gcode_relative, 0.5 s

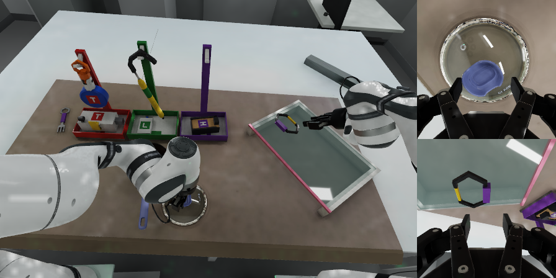R 579 -421 194, 49 41 -77, -57 82 8, 48. L 286 51 62, 0 1 -100, 90 -43 -1, 77. Camera 5 0 851, 57 -2 -82, 4 -100 5

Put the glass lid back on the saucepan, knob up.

T1 G91 G1 X0.0 Y0.0 Z0.0 A0.0 B0.0 C0.0 S48.3
T2 G91 G1 X0.1 Y0.0 Z-2.1 A0.0 B0.0 C0.0 S76.2
